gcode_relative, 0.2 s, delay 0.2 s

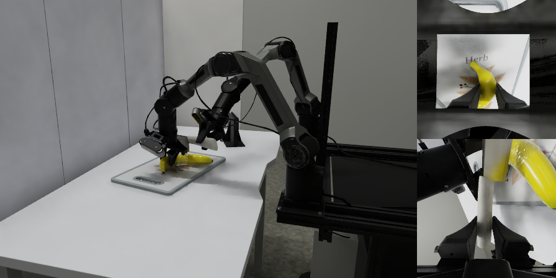R 307 139 112, 29 70 -65, -37 -54 -75, 26. L 435 127 41, 19 -32 -93, 93 -25 27, 32. Camera -18 1148 411, 28 -92 -26, -96 -29 0

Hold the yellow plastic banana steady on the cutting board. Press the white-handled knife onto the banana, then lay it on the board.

T1 G91 G1 X-0.1 Y-0.1 Z-0.4 A0.0 B0.0 C0.0 S0.0
T2 G91 G1 X0.0 Y0.0 Z0.0 A0.0 B0.0 C0.0 S24.0
